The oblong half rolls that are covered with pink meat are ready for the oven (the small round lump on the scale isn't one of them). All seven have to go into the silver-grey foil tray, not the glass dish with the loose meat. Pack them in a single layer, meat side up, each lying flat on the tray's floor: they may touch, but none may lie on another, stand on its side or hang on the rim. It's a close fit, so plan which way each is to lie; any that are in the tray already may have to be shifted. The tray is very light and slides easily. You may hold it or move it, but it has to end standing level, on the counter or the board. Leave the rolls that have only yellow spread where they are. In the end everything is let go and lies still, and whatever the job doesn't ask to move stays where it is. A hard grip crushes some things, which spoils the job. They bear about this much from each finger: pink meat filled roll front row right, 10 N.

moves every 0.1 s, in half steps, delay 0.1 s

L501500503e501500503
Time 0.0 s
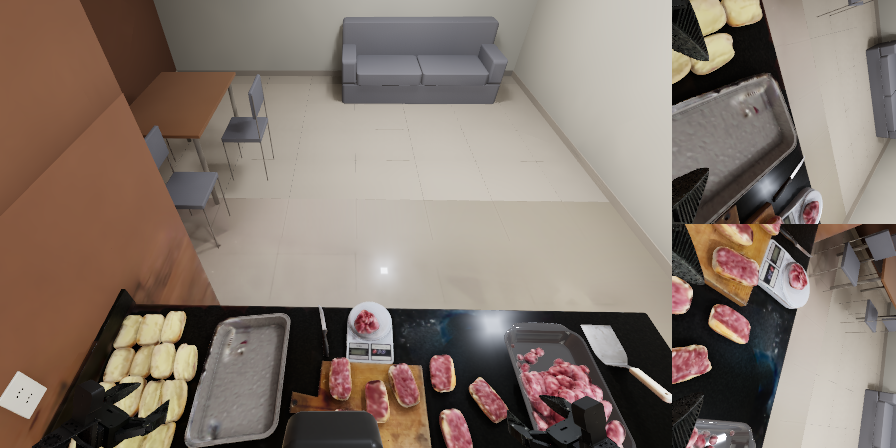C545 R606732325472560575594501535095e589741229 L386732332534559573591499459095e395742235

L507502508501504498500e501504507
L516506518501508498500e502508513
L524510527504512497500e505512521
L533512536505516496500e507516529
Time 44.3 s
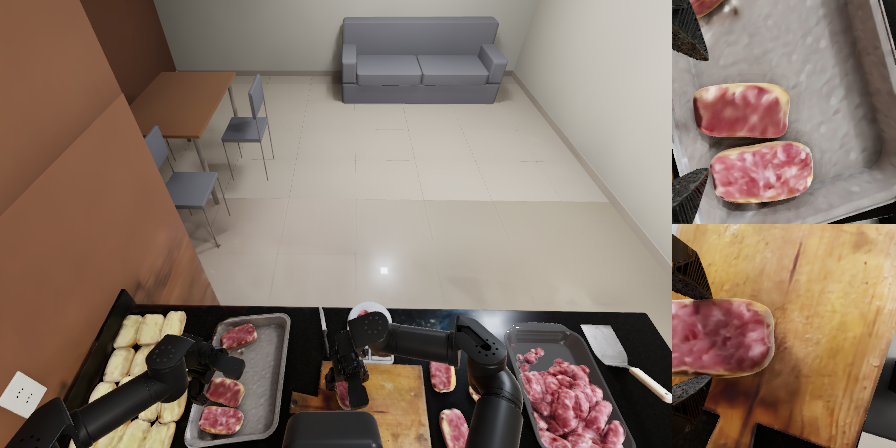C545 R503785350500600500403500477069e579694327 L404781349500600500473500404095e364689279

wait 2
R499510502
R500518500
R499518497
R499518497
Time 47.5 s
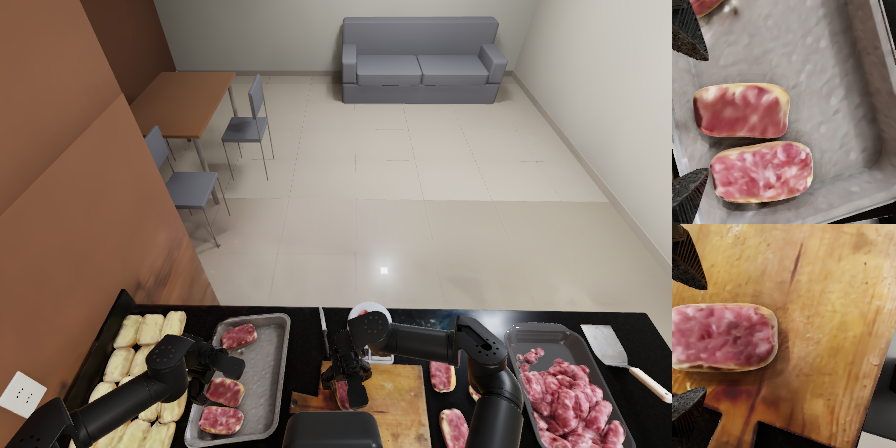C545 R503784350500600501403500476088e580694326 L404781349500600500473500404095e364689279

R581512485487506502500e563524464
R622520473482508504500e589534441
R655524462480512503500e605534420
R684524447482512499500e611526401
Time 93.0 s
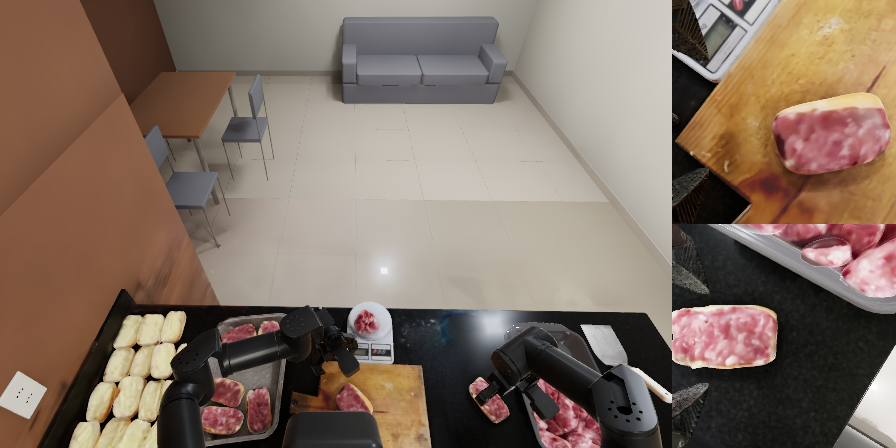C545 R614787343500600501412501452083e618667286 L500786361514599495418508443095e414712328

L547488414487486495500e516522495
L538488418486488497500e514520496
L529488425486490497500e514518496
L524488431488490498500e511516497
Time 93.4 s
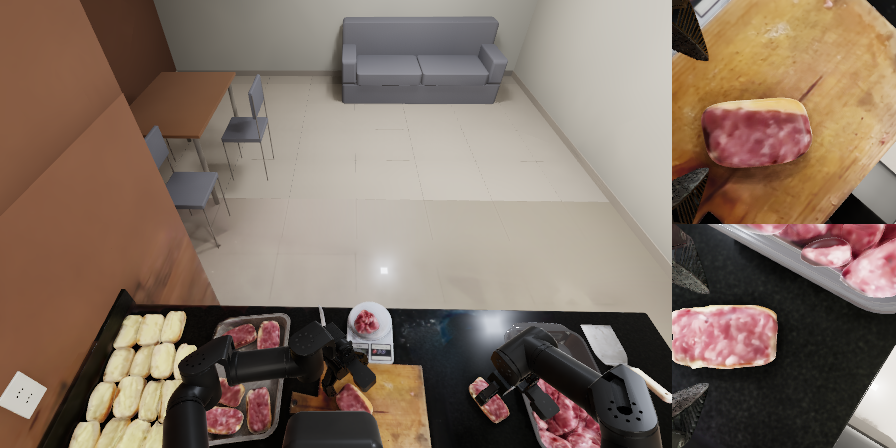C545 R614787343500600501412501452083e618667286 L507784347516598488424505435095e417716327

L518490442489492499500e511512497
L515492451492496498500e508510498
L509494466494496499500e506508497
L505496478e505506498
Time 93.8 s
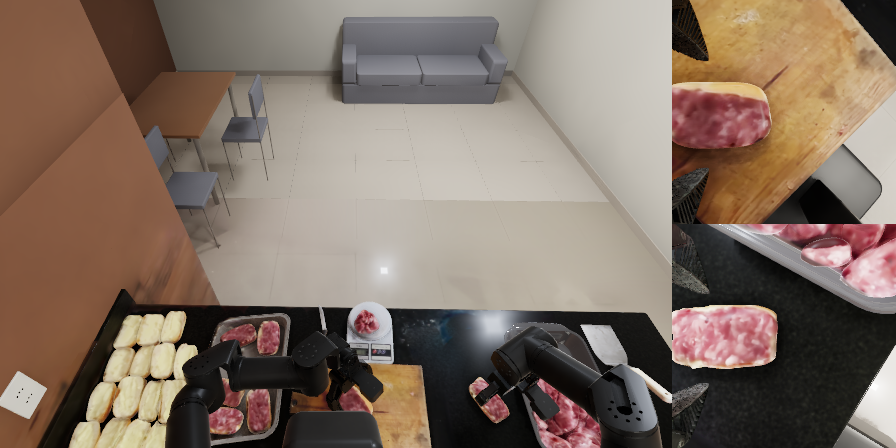C545 R614787343500600501412501452083e618667286 L510782337518597482428501431095e418718326

L504498489e503504499
L503498495
hold
hold
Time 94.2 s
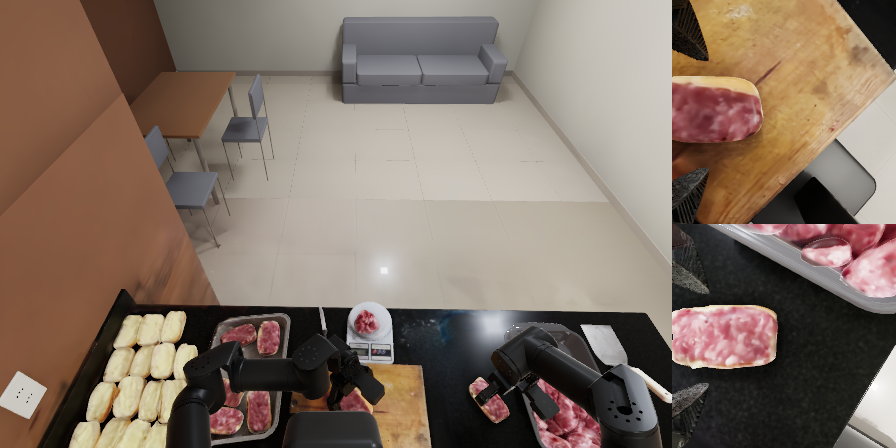C545 R614787343500600501412501452083e618667286 L510781335518597481428500431095e419719326

hold
L503512499500498500489
L504524500500498500489
L503532499499500502491
L501532498499500502493
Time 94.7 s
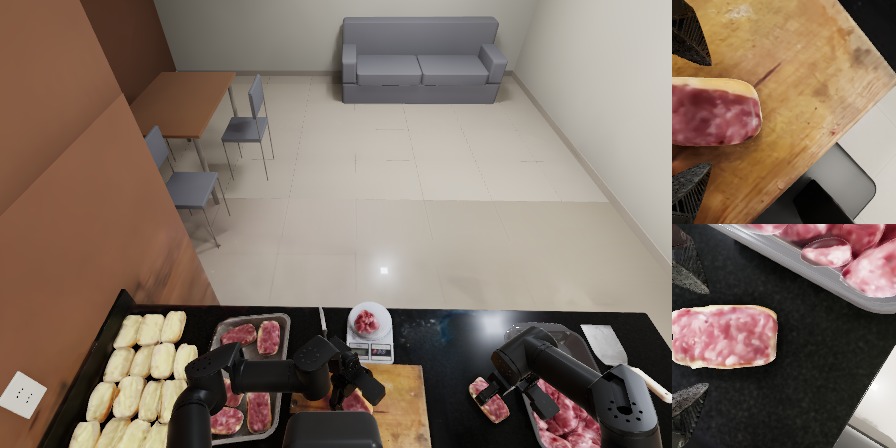C545 R614787343500600501412501452083e618667286 L511784335518597482429500430087e419720326

L501532498
L499532497498500499495
L499532497
L496522500
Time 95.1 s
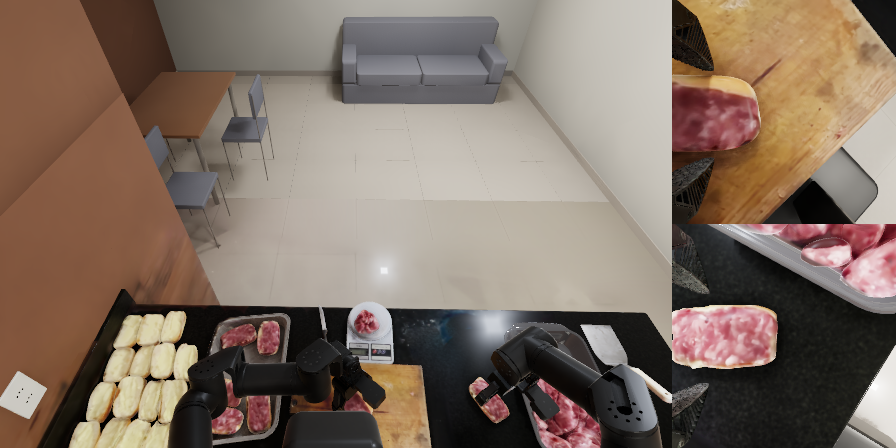C545 R614787343500600501412501452083e618667286 L512789335519596481429500430081e420722325

L496510500499500502483
L497504501502500501484
L497504501502500501487
L498502499500500500495
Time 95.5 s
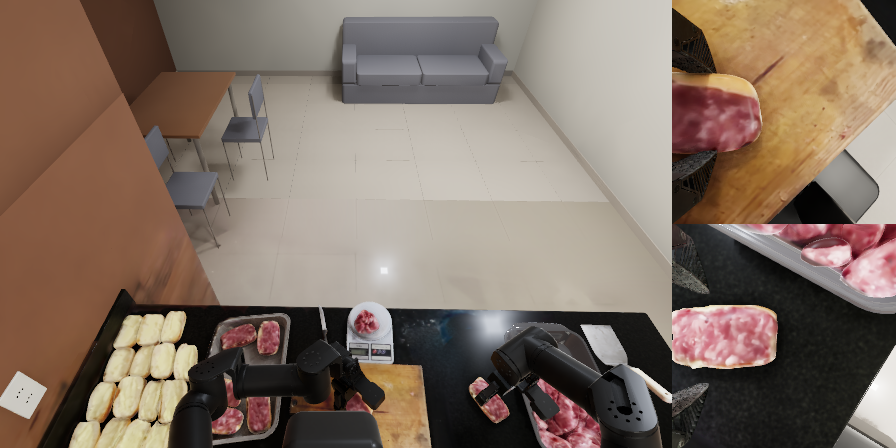C545 R614787343500600501412501452083e618667286 L511791335519596481429500430068e419723324

L498490499
L498478499
L499470502500500500506
L502466505
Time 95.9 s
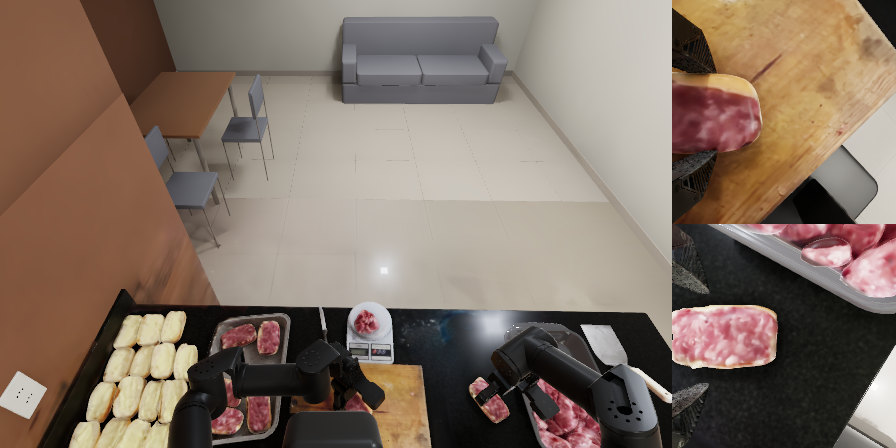C545 R614787343500600501412501452083e618667286 L511789334518596481428499430068e419722325

L502476505
L503476504
L502472501
L503466504
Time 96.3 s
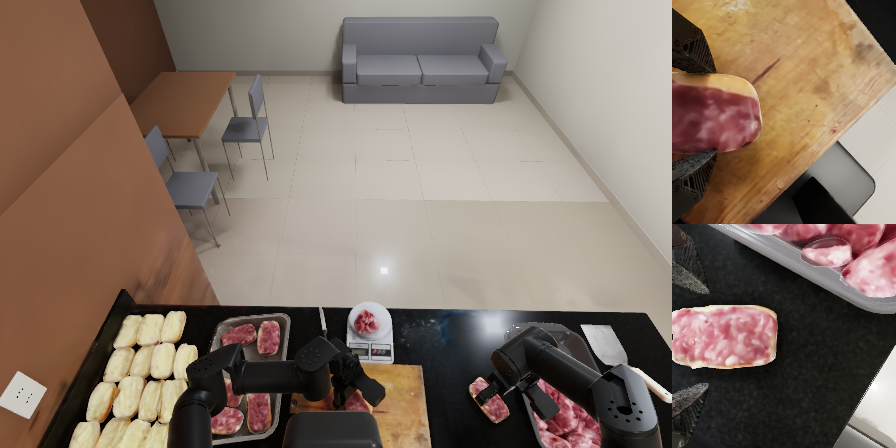C545 R614787343500600501412501452083e618667286 L511784334518596480429499430068e419719326

L503466504e500474513
L503476504e499476511
L501488507
hold
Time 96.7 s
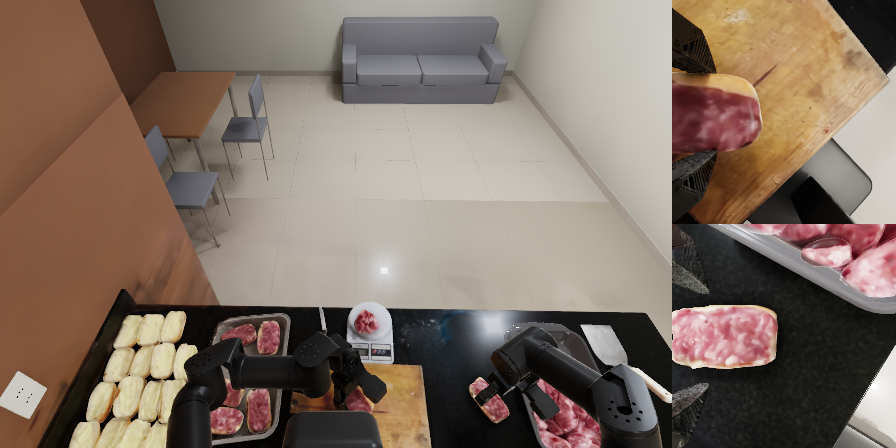C545 R614787343500600501412501452083e618667286 L511779335518596481429500430068e419716327

hold
hold
L494498511499490497500e489502496
L476496539494466490500e460508485
L443496576489436483500e425514466
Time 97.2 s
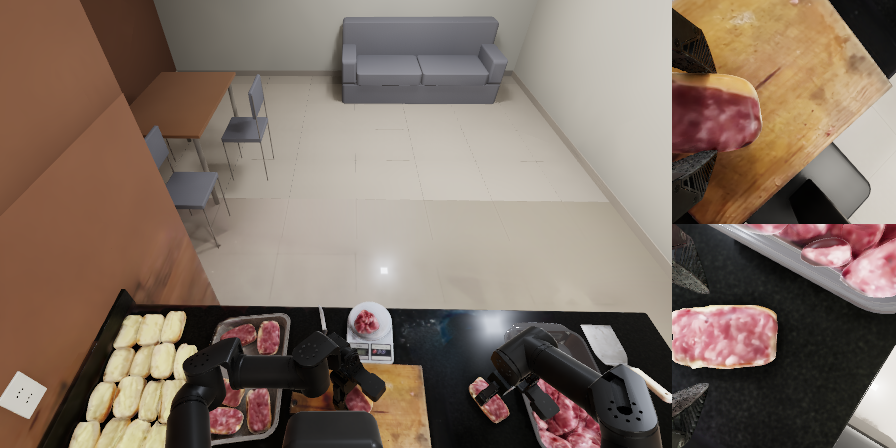C545 R614787343500600501412501452083e618667286 L510779336521596481433500425068e416716326

L392500610489410483500e397514446
L335508620491398491500e383508430
L283514610493394501500e380496419
L254514580497400510500e390484413
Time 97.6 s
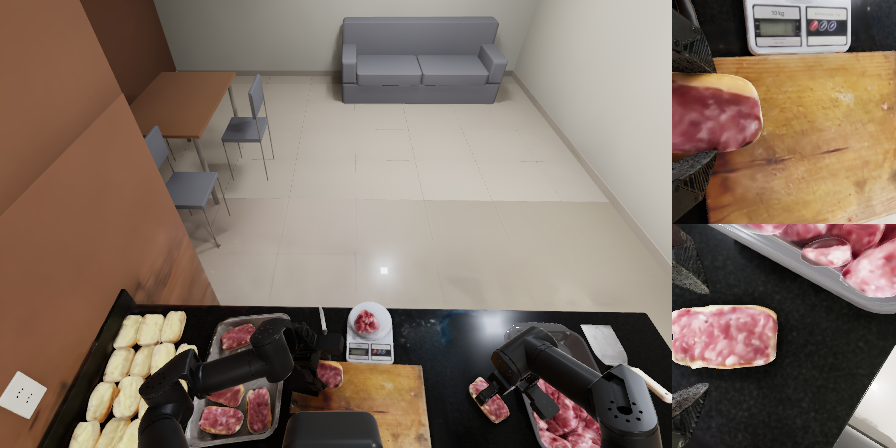C545 R614787343500600501412501452083e618667286 L478781361538592498503497400068e395717314

L255508544499416518500e406476417
L297502513498438520500e432474433
L373498499498464512500e460480460
L452496497500488504500e484492482
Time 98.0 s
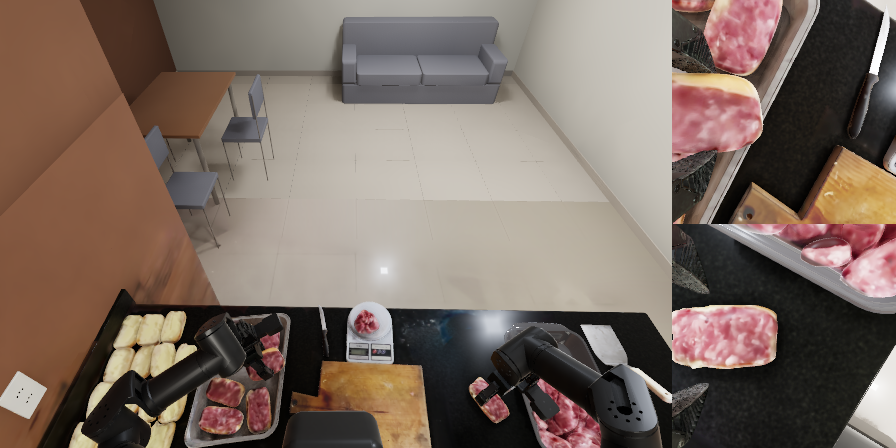C545 R614787343500600501412501452083e618667286 L439782367525596512546500411068e380713301

L491498500
hold
hold
hold
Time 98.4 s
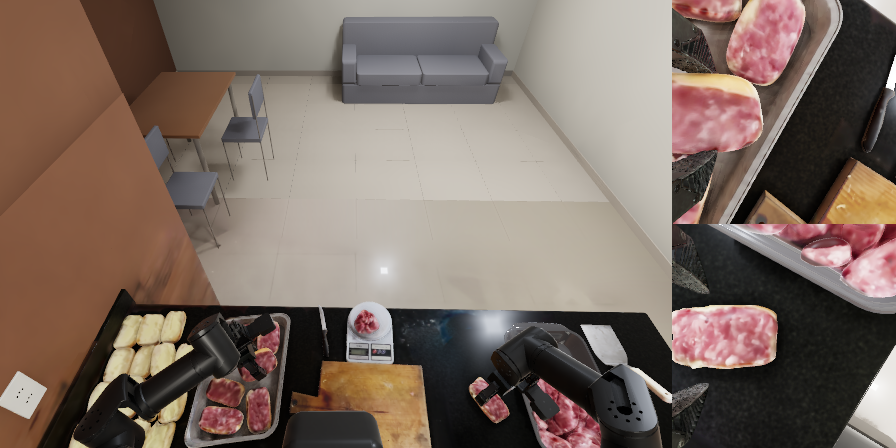C545 R614787343500600501412501452083e618667286 L436782366523596513549500413068e378713299

L502510501
L501520503
L502528501
L500530500
L501532498
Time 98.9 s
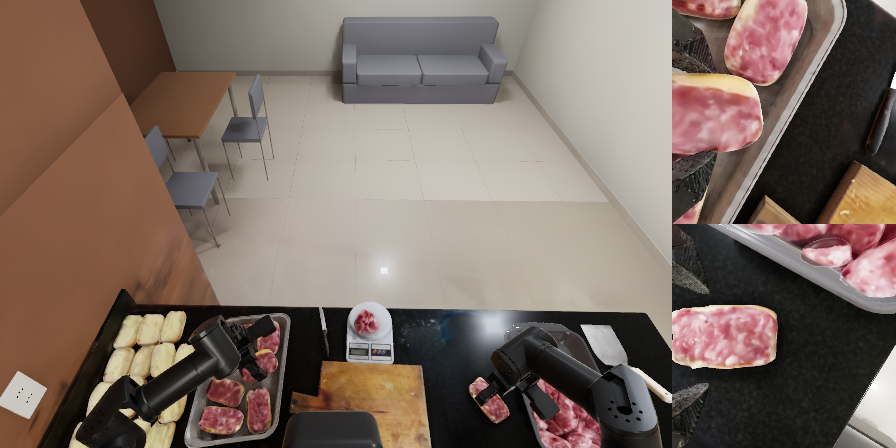C545 R614787343500600501412501452083e618667286 L436785367523596513549500413068e378714299

L500532500
L503532499
L501528498e501498503
L501524498e499496502
